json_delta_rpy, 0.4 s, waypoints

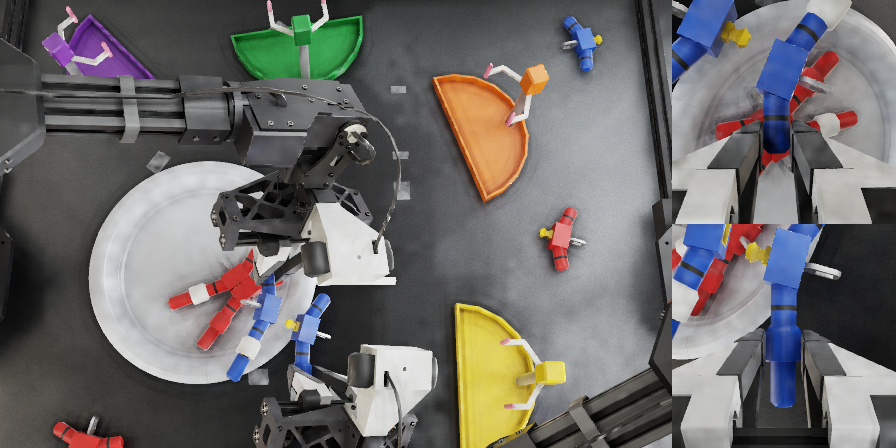R -104 32 56, 62 39 -68, 3 -88 -48, 19. L -5 70 84, -47 35 -81, -18 86 47, 14. Camera -160 2 802, 28 0 -96, 0 -100 0

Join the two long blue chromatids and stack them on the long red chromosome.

{"right": {"position": {"x": 2.6, "y": 5.0, "z": 4.1}, "rotation": {"roll": 0.4, "pitch": -0.1, "yaw": 0.2}, "grip": 0.00}, "left": {"position": {"x": -3.1, "y": -5.4, "z": 4.4}, "rotation": {"roll": -1.0, "pitch": 0.4, "yaw": -0.9}, "grip": 0.00}}
